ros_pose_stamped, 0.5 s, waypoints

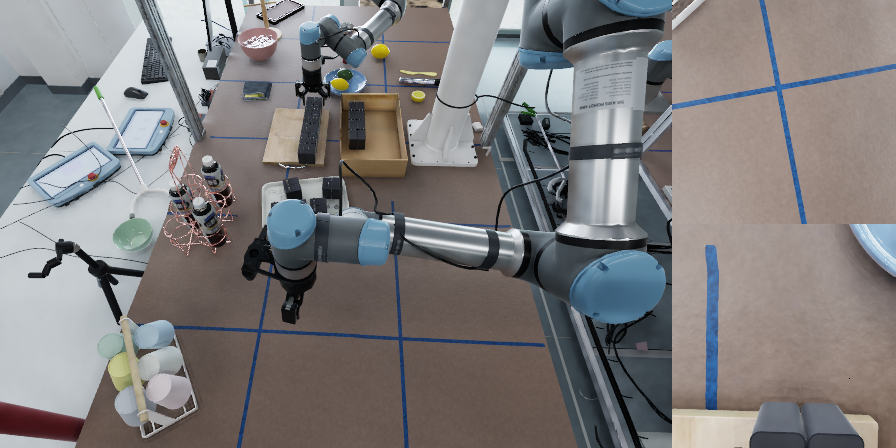R 519 -170 56, 0 0 -100, -100 2 0, 80. L 468 798 255, 4 -3 -100, -20 -98 2, 88. Camera 373 1117 1008, 2 -57 -82, -100 -4 0
right_pose: {position: {x: 0.5187, y: -0.1700, z: 0.0556}, orientation: {x: 0.699, y: -0.715, z: -0.001, w: 0.001}}
right_gripper: {position: 0.0802}
left_pose: {position: {x: 0.4678, y: 0.7978, z: 0.2548}, orientation: {x: 0.994, y: -0.102, z: 0.022, w: 0.014}}
left_gripper: {position: 0.0876}

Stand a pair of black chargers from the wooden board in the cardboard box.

right_pose: {position: {x: 0.5184, y: -0.1687, z: 0.1050}, orientation: {x: 0.699, y: -0.715, z: 0.000, w: -0.003}}
right_gripper: {position: 0.0253}
